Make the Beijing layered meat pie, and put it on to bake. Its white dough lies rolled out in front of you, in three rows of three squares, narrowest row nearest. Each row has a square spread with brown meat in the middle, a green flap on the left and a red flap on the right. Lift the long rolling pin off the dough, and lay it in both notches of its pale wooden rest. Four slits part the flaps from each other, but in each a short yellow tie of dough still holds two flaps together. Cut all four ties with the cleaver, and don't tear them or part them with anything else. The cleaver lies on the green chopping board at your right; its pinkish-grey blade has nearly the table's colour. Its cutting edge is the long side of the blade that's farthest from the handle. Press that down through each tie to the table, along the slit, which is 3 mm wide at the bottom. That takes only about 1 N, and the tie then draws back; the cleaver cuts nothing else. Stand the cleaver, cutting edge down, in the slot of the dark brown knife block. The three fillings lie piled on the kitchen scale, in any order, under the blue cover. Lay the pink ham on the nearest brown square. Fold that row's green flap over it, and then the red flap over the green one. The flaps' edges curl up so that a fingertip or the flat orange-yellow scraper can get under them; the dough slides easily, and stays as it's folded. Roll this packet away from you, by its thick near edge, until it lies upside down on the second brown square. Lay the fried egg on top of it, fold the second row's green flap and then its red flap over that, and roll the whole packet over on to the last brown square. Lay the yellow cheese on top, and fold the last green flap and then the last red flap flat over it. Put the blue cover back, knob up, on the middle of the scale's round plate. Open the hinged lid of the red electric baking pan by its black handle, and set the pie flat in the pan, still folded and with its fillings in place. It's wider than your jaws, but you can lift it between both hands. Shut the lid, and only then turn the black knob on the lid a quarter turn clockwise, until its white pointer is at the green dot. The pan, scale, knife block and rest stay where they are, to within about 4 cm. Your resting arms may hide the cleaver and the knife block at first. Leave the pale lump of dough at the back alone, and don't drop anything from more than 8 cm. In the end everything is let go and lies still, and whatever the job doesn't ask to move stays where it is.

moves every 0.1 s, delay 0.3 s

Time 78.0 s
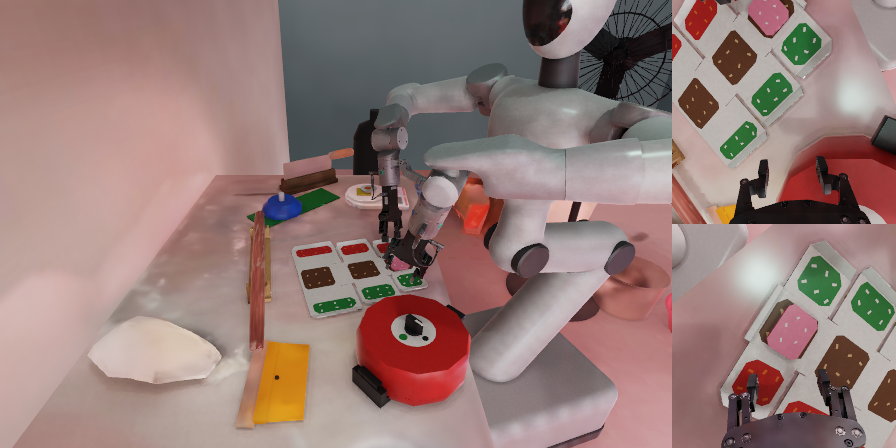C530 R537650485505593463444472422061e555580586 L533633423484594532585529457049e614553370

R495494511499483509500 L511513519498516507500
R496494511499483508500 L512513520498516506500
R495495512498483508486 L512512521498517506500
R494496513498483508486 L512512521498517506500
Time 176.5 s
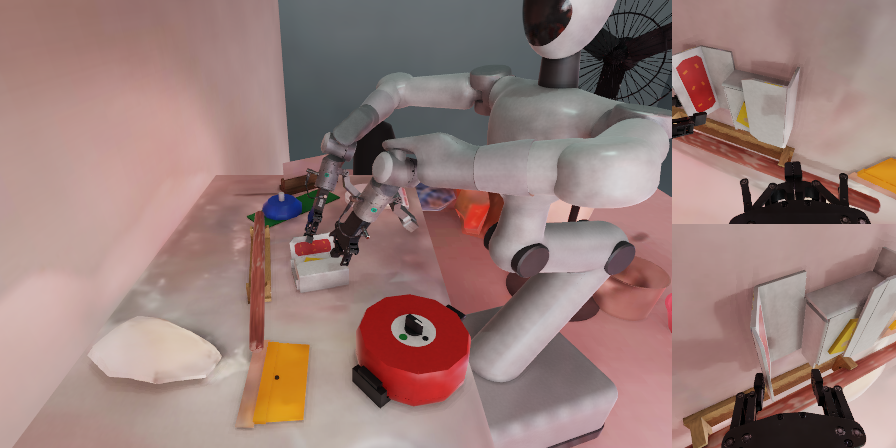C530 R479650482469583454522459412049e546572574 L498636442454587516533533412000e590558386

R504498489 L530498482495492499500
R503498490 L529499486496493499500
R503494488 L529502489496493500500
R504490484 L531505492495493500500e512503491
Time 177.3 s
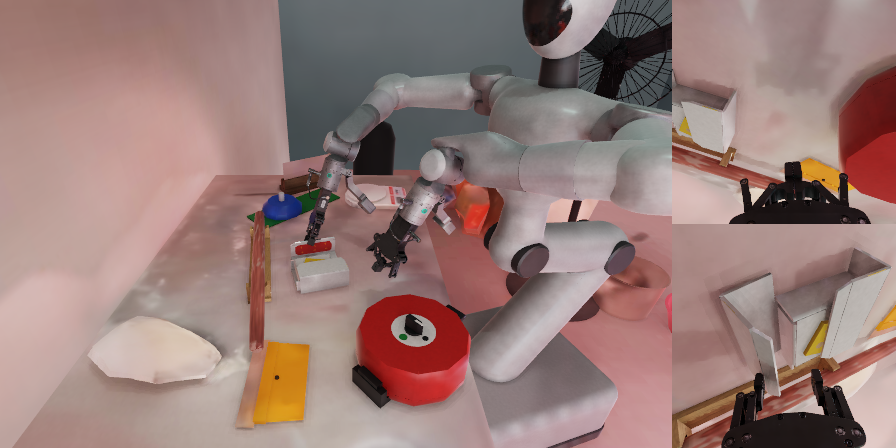C530 R481646474469583454522459411049e543571570 L522637429455589494553520417000e602556376

R504500487 L520505497497496499500e500490502
R504503488 L520505497497496500500e499487503
R504504486 L525505494495494500500
R506505482 L533508495495493499500
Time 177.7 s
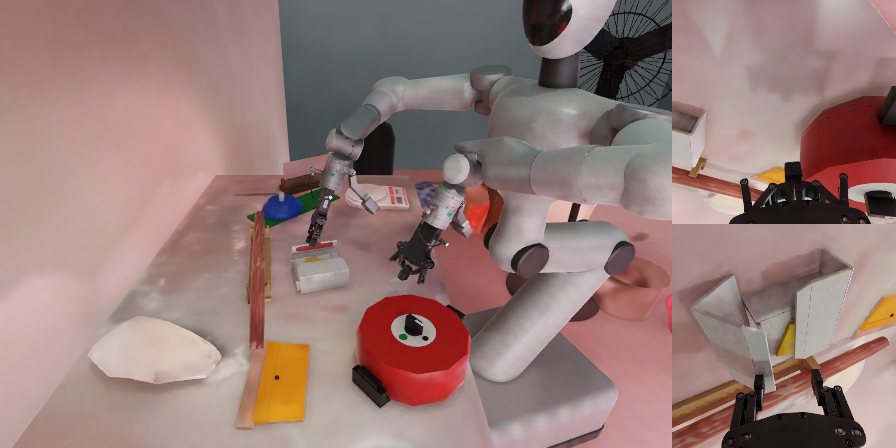C530 R483643467468583453523459412049e542572566 L536642426459590483562514423000e604556375

R505506490 L519504498498496500500
R504506491 L520505498498496499500e493484508
R503508490 L527507494496493499500e489481511
R505509487 L530507493493494499500
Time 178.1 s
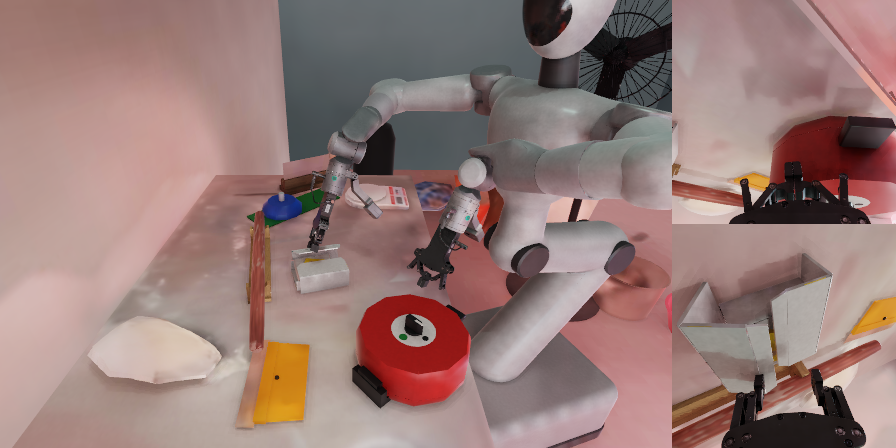C530 R484643461468582453523458412049e541573562 L546645424462589475568509428000e603553376

R503507493 L519504496496496500500
R501506498 L519505498497496500500
R500506500 L524507496497495499500e488490513
R501506500 L525508497497496498500e486488515
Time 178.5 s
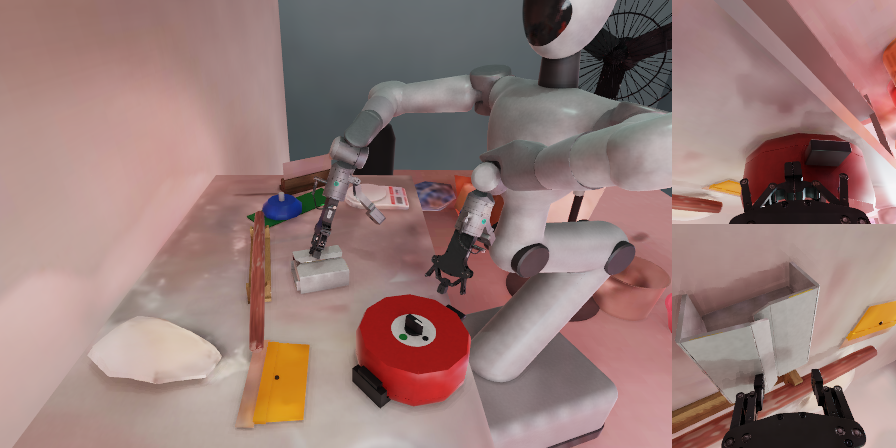C530 R486645457469582453522458412049e540574559 L557648422466588467575504434000e600549379

R501506500 L516502495496496500500
R500505500 L511502497497497500500
R500504500 L505501499
R500504501
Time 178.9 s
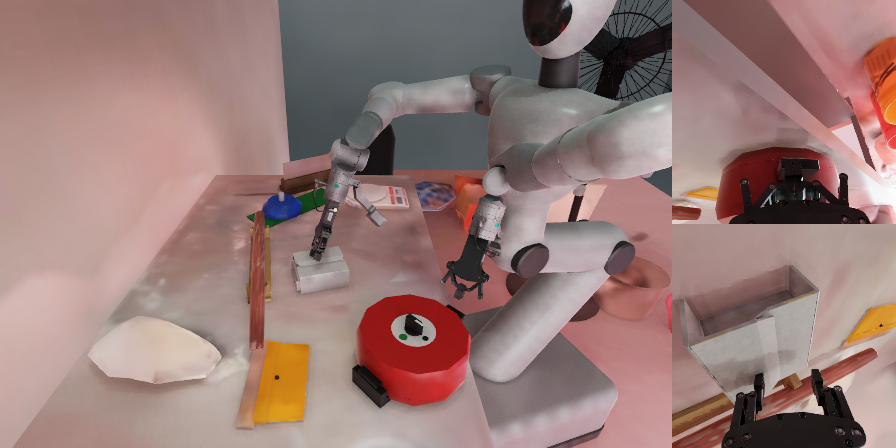C530 R486646456469582453522458412049e540575558 L566651421470587461579500439000e596547383

R501498501
R501494502
R500491502 Le498492505
R499492501 Le497491506
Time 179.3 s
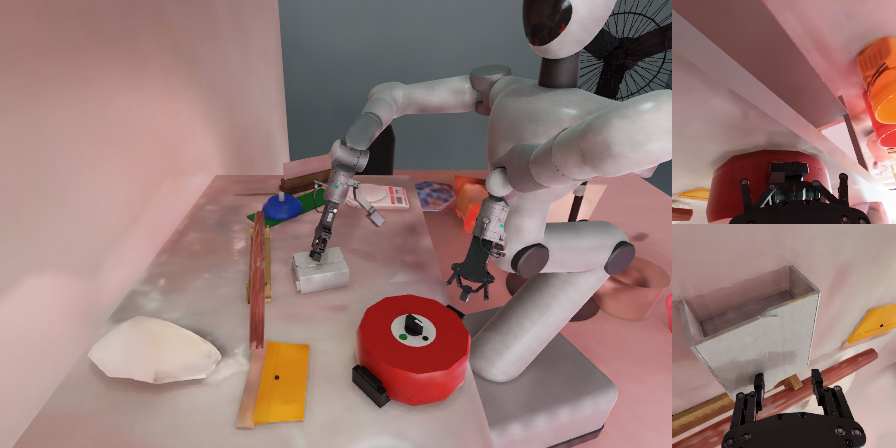C530 R486646456469583453522458412049e540575558 L568651420471586459581499441000e594547385

R499494501 L497498500
R499494501 L498499500
R499494501
R500494501
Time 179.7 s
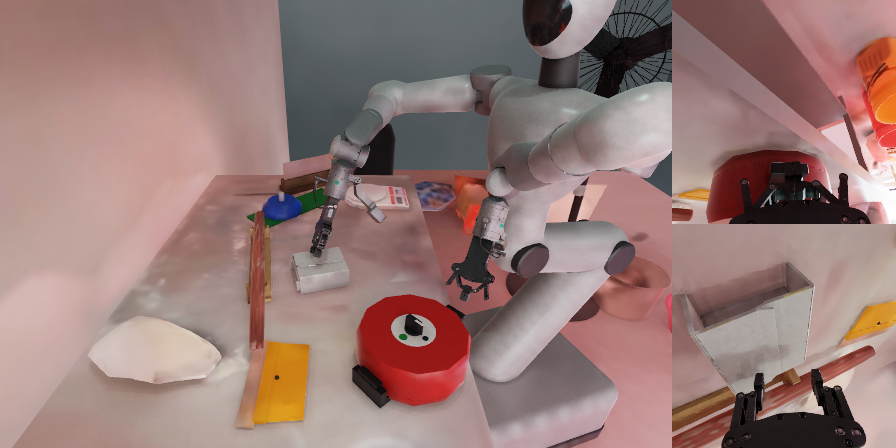C530 R486643457469583453522459412049e540573559 L569651420471586459581499441000e593545386

R500496501
R499498501
Le500495502
Le500495502
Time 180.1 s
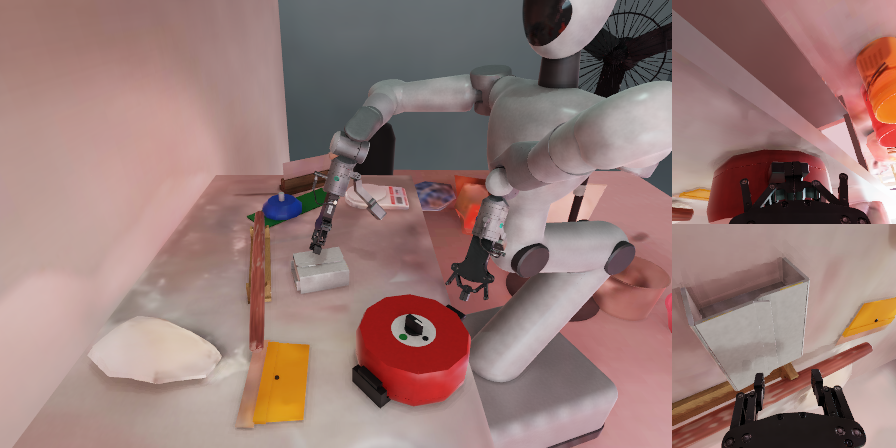C530 R486641457469583453522459412049e540573559 L568651420471586459580499441000e593545386

hold
hold
hold
hold
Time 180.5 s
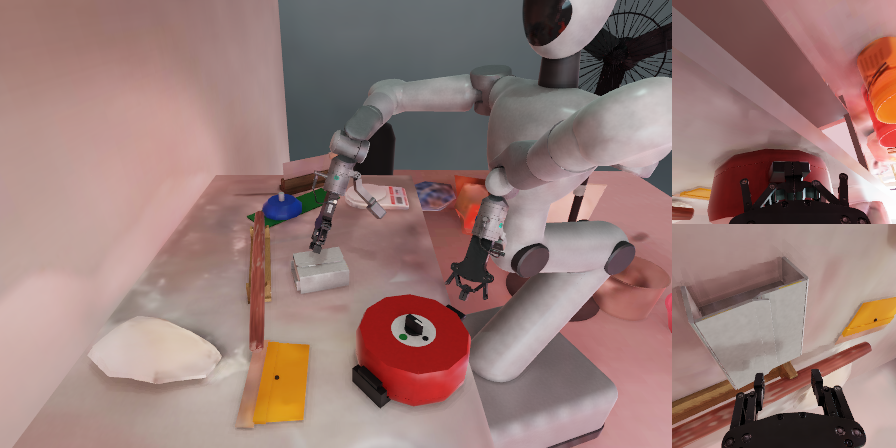C530 R486641457469583453522459412049e540572560 L568651420471586459580499441000e593544387

hold
R496496511498507496500
R493492521495514493500
R490490526494516493500
R492492526495516492500
R491491526495516492500
R491491526495516492500
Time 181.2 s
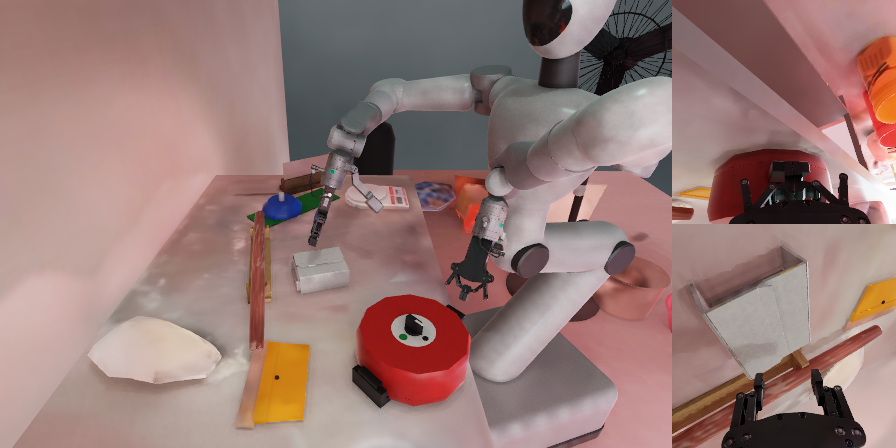C530 R483638463468583454508454412049e541572564 L568651420471586459581499441000e593544387

R491492527495517492500
R491493527494517492500
R491496527494516492500e509507515
R491498528495516492500e509508514
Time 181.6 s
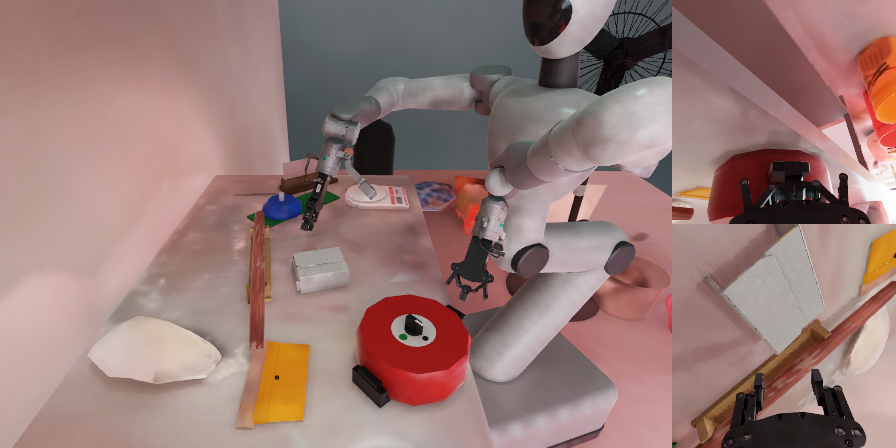C530 R480634473467583455481448417049e544572571 L568651420471586459581499441000e593544387

R493501527495517492500
R492502528495517492500
R493504528495516492500
R492504529495516492500
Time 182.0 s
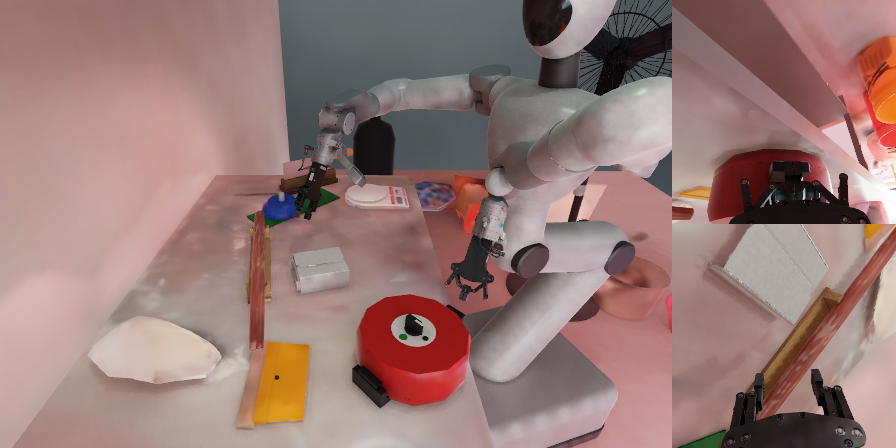C530 R476632485467584456456445429049e547573577 L568651420471586459581499441000e593544387

R492504529495516492500
R492504530495517492500
R492504529495517492500
R492504529495517492500
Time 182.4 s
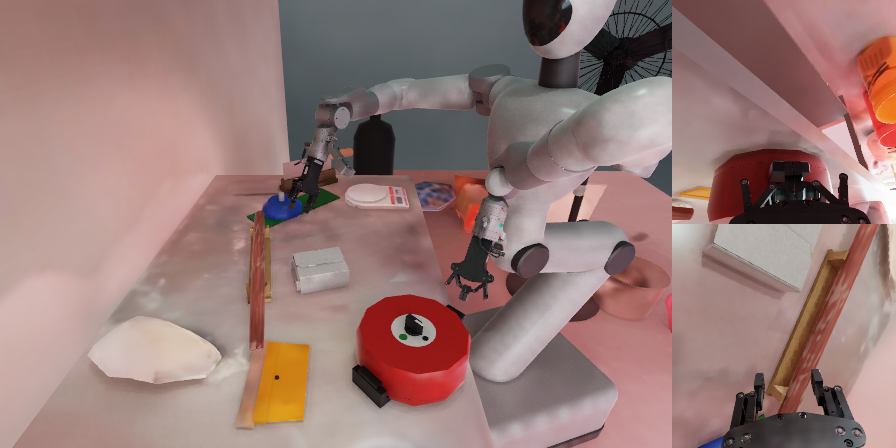C530 R473633496466584458435447446049e550574582 L568651420471586459581499441000e593544387

R492504529495517492500
R493504530495517492500
R493504530495516492500
R492504529495516492500e506507505
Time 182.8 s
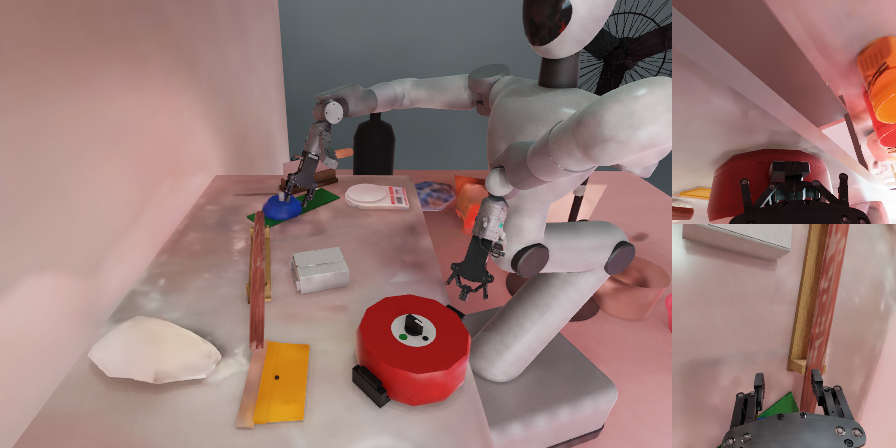C530 R469633507466585459418452469049e553574585 L568651420471586459581499441000e593544387

R492504529495517492500e505507504
R493504528495517491500
R492504529495517491500
R492503529495517492500
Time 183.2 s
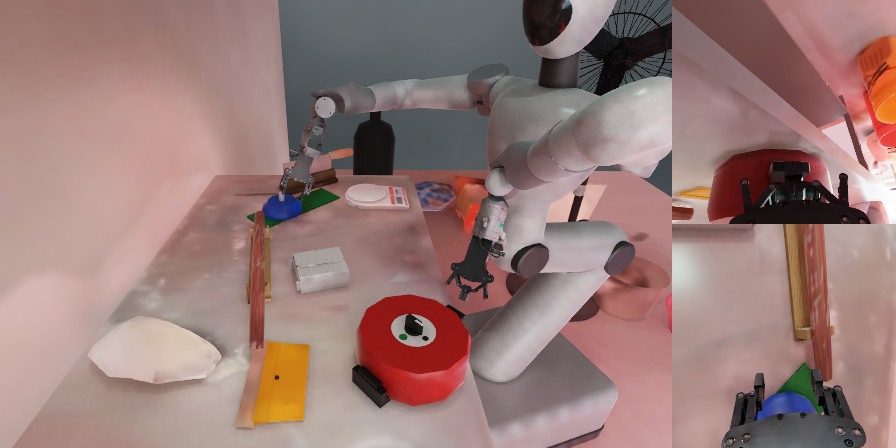C530 R466634519466585460408461493049e556575588 L568651420471586459581499441000e593544387

R493504530495517492500
R493504529495516492500
R492504529495516492500
R492504529495517492500
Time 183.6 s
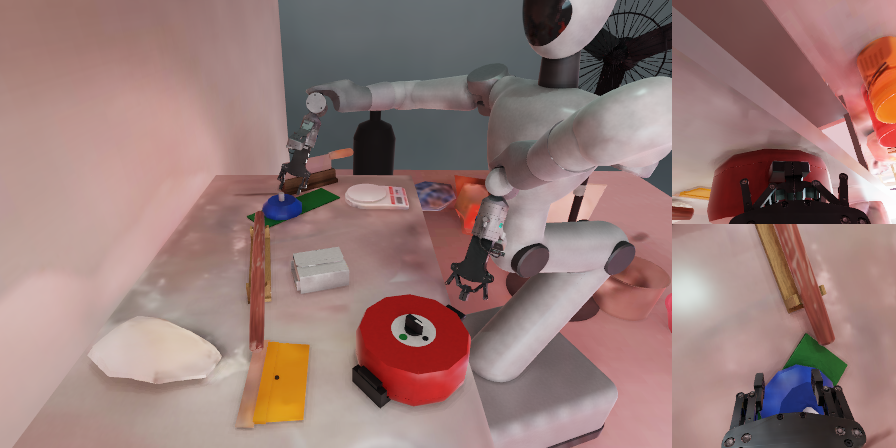C530 R463635530467586462406473519049e557576589 L568651420471586459581499441000e593544387

R496503517497510495500
R497503513497508496500
R496503515497510494500
R496503517497510494500
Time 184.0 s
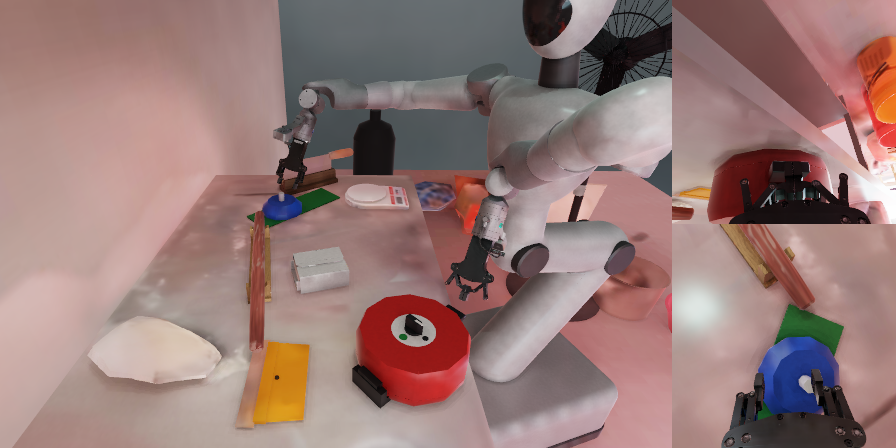C530 R460635542468587463410485541049e557576589 L568651420471586459581499441000e593544387

R497501507498505497500
R498501507499505498500
R498501507498505498500
R497501508498505498500
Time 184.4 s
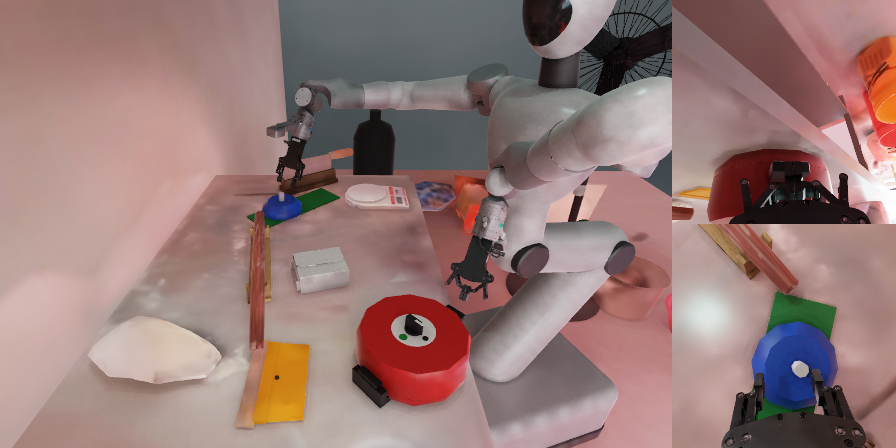C530 R458636547470588463415493552049e556576588 L568651420471586459581499441000e593544387

R498503507499505497500
R499502504499504497500
R499501504499503498500
R499501505499503498500
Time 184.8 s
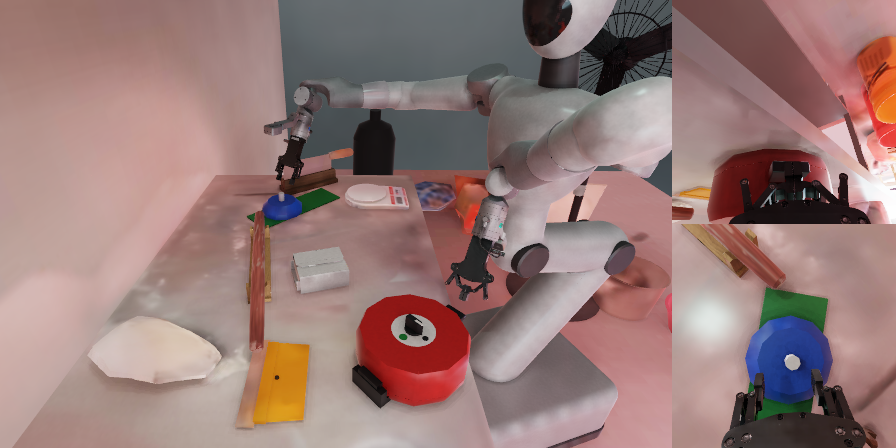C530 R457636551469588463419496558049e556576588 L568651420471586459581499441000e593544387

R499501504499503498500
R499501502
hold
hold
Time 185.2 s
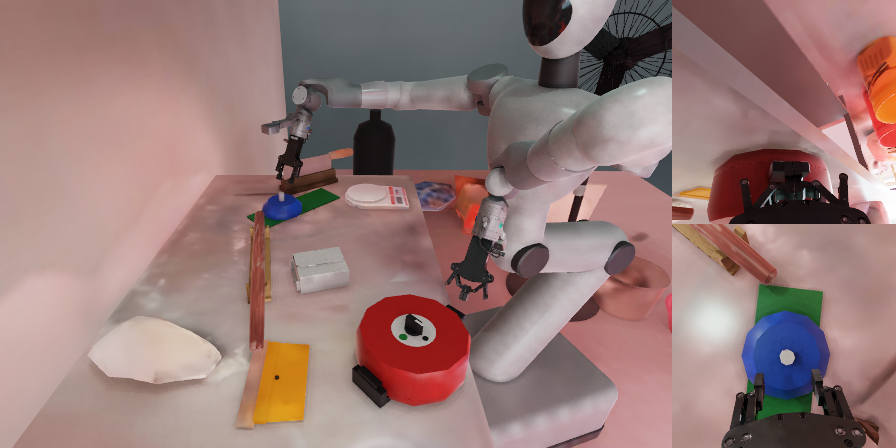C530 R457636553470588463422500562049e555576587 L568651420471586459581499441000e593544387

R500501498
R500501498
hold
hold
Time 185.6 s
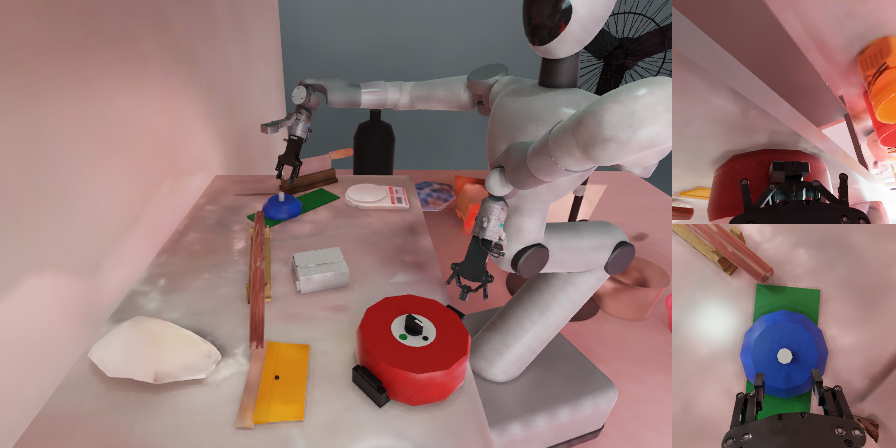C530 R456636554470588463422500563049e555576587 L568651420471586459581499441000e593544387

hold
R498513497
R496522495
R497524493
R497519495
R498514496
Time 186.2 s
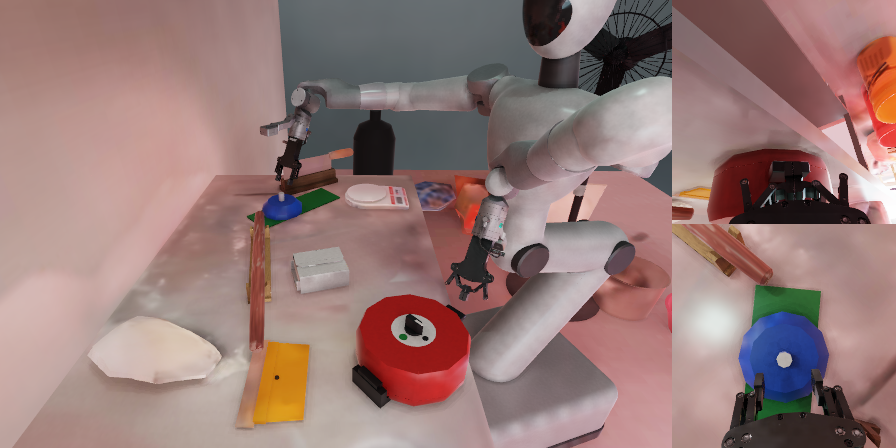C530 R455639553470588463422500563049e554577586 L568651420471586459581499441000e593544387

R498511496
R497509496
R498508497
R498507498
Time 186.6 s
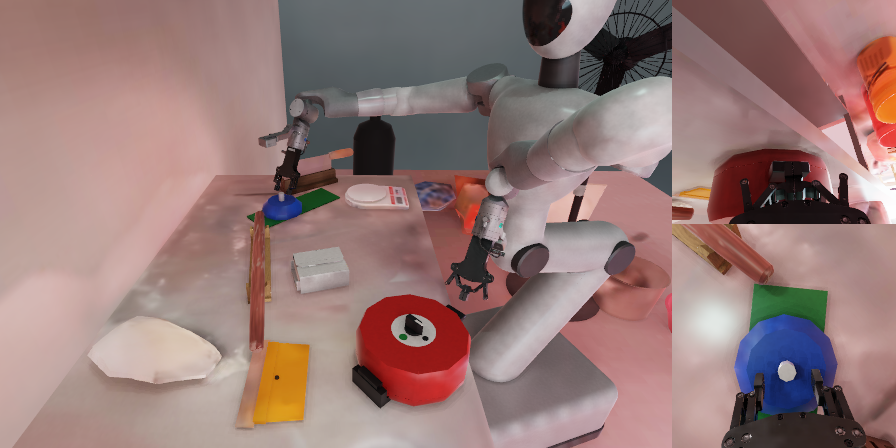C530 R454646551470588463422500563049e553580583 L568651420471586459581499441000e593544387

R499507498
R499507497
R499507498
R499506498
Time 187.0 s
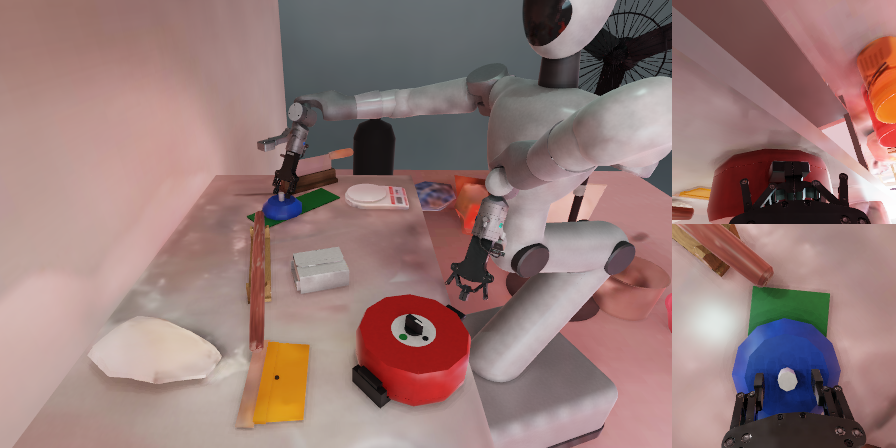C530 R453649550470588463422500563049e552581581 L568651420471586459581499441000e593544387

R499504499500500500460
R500503500500500500460
R500502500500500500473
R501501500500500500490
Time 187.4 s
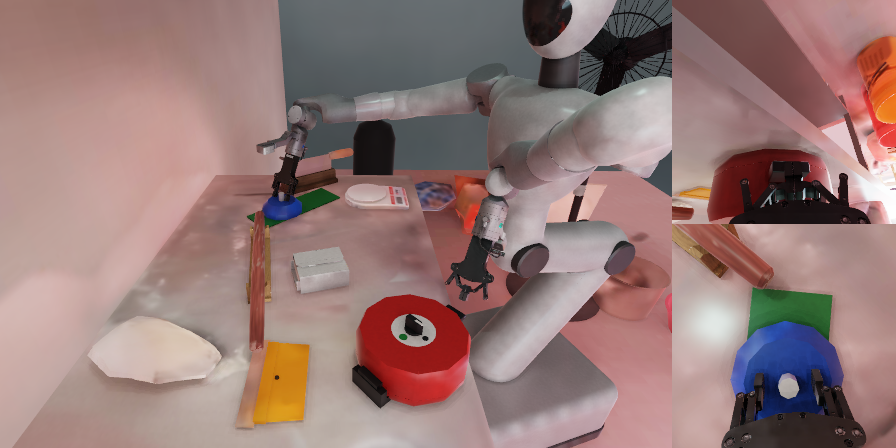C530 R453650549470588463422500563042e551582580 L568651420471586459581499441000e593544387

R501501500500500500490
R501501501500500500490
hold
hold
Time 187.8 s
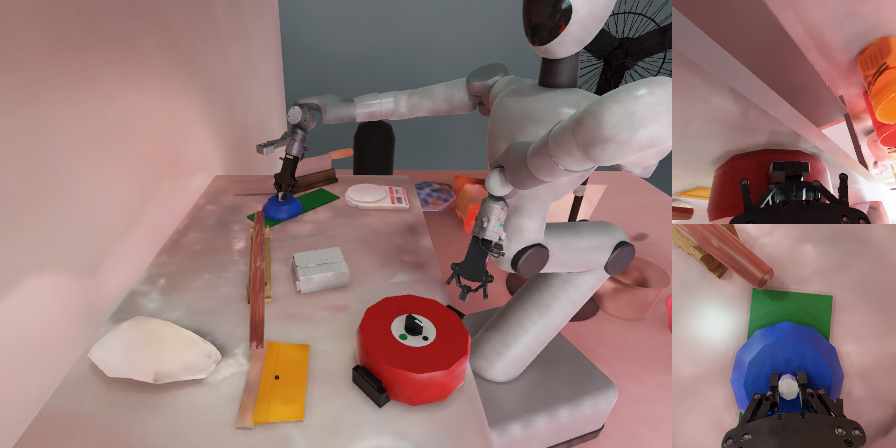C530 R453651548470588463422500563019e551582580 L568651420471586459581499441000e593544387

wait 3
R500485500
R500468500
R509465503500499501490
R521473506500497501490
R530487510500496501490
